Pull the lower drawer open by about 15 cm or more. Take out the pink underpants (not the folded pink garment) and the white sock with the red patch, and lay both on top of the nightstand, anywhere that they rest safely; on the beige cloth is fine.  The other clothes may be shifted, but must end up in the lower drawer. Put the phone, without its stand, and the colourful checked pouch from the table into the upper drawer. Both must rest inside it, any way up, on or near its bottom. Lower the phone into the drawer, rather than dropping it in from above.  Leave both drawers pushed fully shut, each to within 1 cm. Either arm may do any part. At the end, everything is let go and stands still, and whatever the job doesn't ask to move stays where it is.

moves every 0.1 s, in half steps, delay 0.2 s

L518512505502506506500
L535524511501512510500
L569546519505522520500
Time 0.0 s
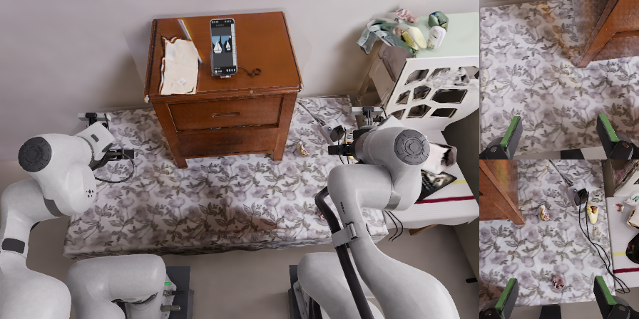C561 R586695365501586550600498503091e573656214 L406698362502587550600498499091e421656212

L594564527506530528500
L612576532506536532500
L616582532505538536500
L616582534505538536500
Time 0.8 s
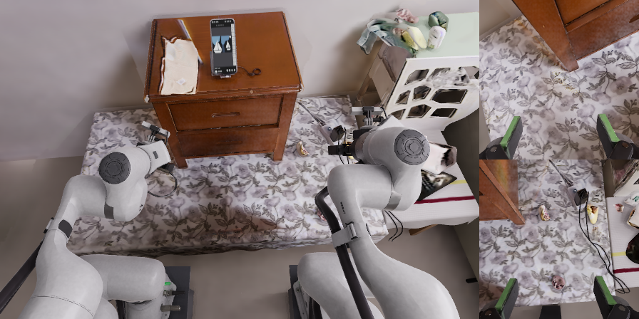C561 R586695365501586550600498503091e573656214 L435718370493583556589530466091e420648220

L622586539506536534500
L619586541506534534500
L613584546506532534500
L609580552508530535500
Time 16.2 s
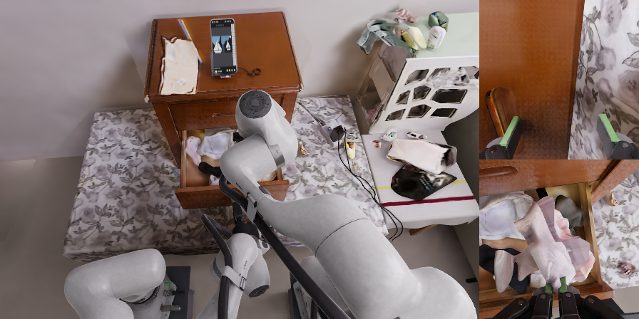C561 R513702375502595531600498497010e566633247 L495765347477535591509594466091e456677209

R503500492 L513562451482502497500
R502500494 L513562451482502497500
L513562451482502497500
L513562451482502497500
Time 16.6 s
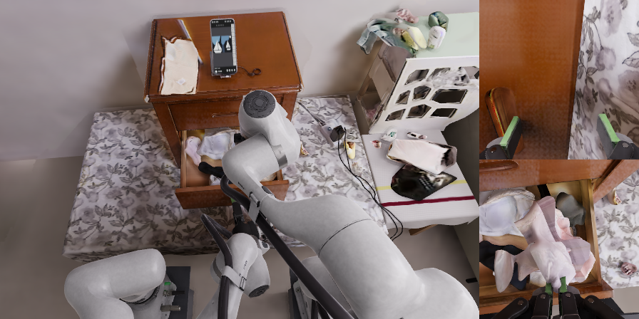C561 R514703373500595530600500499010e567633246 L495765347477535591509594466091e456677209

R498500504 L513562451482502497500
R498500506 L513562451482502497500
R495500508 L513562451482502497500
R498500506 L513562451482502497500
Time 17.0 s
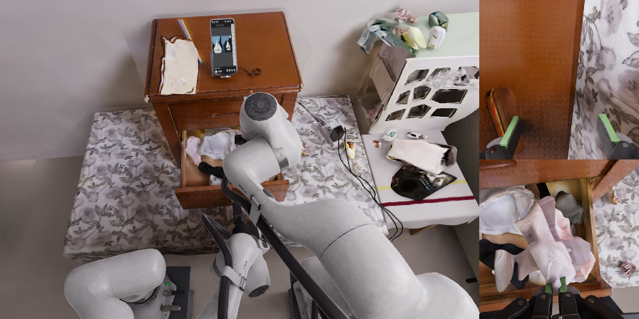C561 R514702373500595531600500499010e567633245 L495765347477535591509594466091e456677209

R498500506 L513562451482502497500
R498502504 L513562451482502497500
R498502504 L513562451482502497500
L513562451482502497500
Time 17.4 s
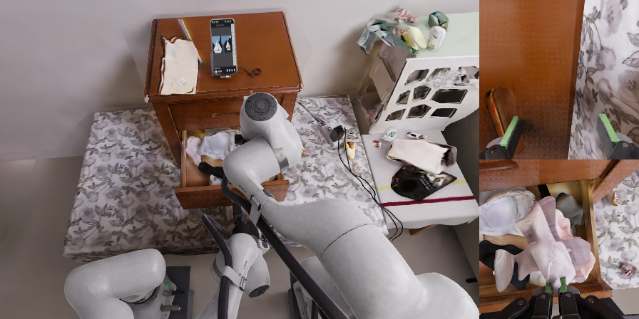C561 R514702373500595531600500499010e567634245 L495765347477535591509594466091e456677209

L513562451482502497500
L513562451482502497500
R506480504 L513562451482502497500
R514456505504498500490 L513562451482502497500
R528412508508494501490 L513562451482502497500
R543374509510490501490 L513562451482502497500
R554350504510488499490 L513562451482502497500
R558340498510488497490 L513562451482502497500
R559340494510488497490 L513562451482502497500
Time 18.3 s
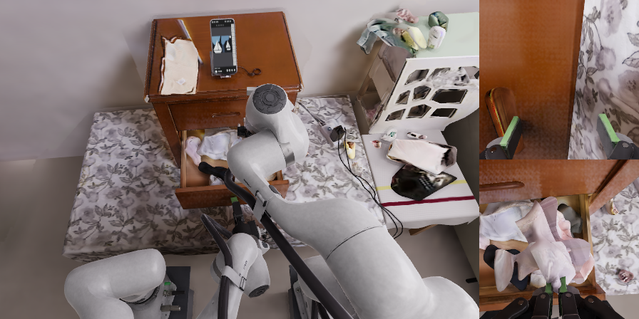C561 R518689377496593537600503503010e569634243 L495765347477535591509594466091e456677209

R559344494510490495490 L513562451482502497500
R560348502510490495490 L513562451482502497500
R559350510509490493490 L513562451482502497500
R558358534509490493490 L513562451482502497500
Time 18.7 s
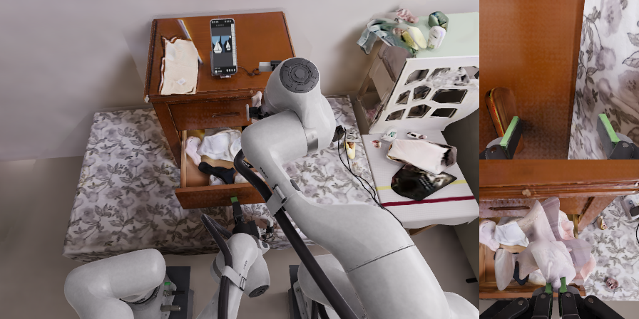C561 R524666378492590544599504510010e571635241 L495765347477535591509594466091e456677209

R552364556507490492490 L513562451482502497500
R542388591504490494490 L513562451482502497500
R534410621502492494490 L513562451482502497500
R520442646498494494490 L513562451482502497500
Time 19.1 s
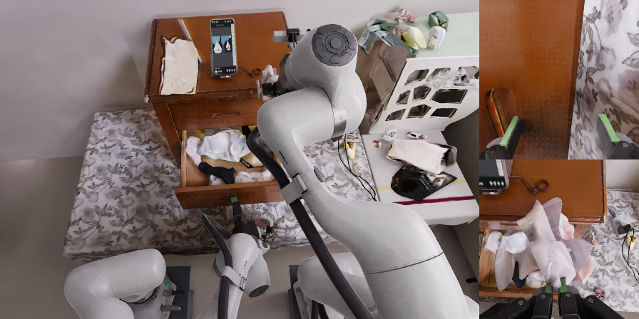C561 R531645384489585551599503516010e572634245 L495765347477535591509594466091e456677209

R511464661499496492490 L513562451482502497500
R502478671498496494490 L509544459482502497500
R496484674500498494490 L506524466482502497500
R494486676 L504506474482502497500
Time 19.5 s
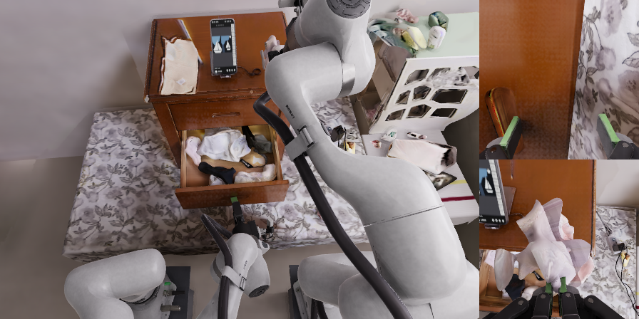C561 R532639406488585551598503519010e570629265 L495765347477535591509594466091e455676209

R494486676502498494490 L499488484484502497500
R492486676 L499474460486502499500
R490484676502498496490 L496462440490502501500
R488490672 L488434437478504500500
